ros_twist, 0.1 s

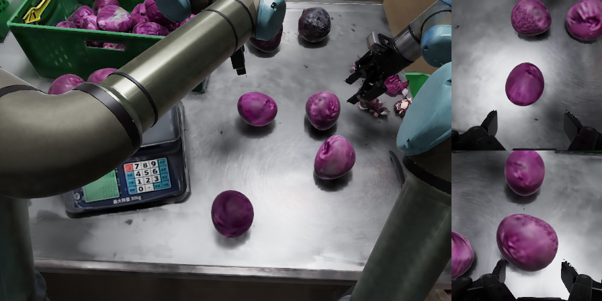R 686 -270 135, 1 51 -86, 100 -3 0, 69. L 665 34 254, 2 -17 -98, -100 -10 0, 81. Camera -6 15 859, 55 6 -83, 6 -100 -3

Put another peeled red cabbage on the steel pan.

right_twist: {linear: {x: 0.000, y: 0.000, z: 0.000}, angular: {x: 0.00, y: 0.00, z: 0.00}}
right_gripper: {position: 0.070}
left_twist: {linear: {x: 0.030, y: -0.492, z: -0.305}, angular: {x: 0.00, y: 0.00, z: -0.25}}
left_gripper: {position: 0.080}
